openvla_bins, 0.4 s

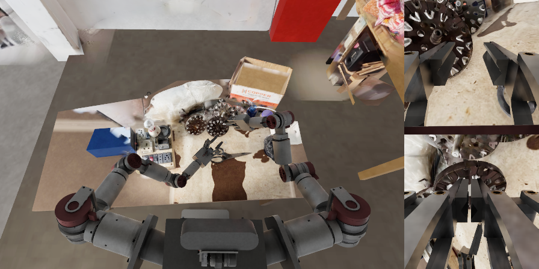R 150 -66 1195, -44 -3 90, 67 66 35, 3. L 95 37 1223, 57 -55 61, 69 73 2, 33. Camera 1191, 1 -42 -91

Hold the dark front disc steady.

128 127 131 129 130 127 0 120 120 127 159 106 136 104
